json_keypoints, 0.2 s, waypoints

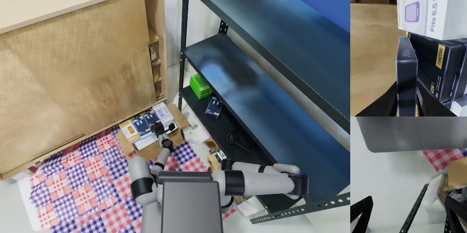R 77 -225 441, -43 -1 -90, 89 -15 -43, 89. L 540 182 303, 83 41 -37, -33 -18 -93, 20. Camera -174 29 1640, 51 1 -86, 3 -100 1
{"right": {"points": [128.8, -223.1, 549.6, 28.3, -216.6, 464.7, 125.6, -232.6, 418.2]}, "left": {"points": [440.7, 133.1, 347.6, 533.9, 178.8, 284.1, 547.0, 186.2, 321.6]}}

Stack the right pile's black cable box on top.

{"right": {"points": [128.9, -223.1, 549.6, 28.2, -216.6, 464.7, 125.4, -232.6, 418.1]}, "left": {"points": [442.6, 135.4, 367.2, 537.0, 182.5, 308.2, 546.9, 187.7, 335.7]}}
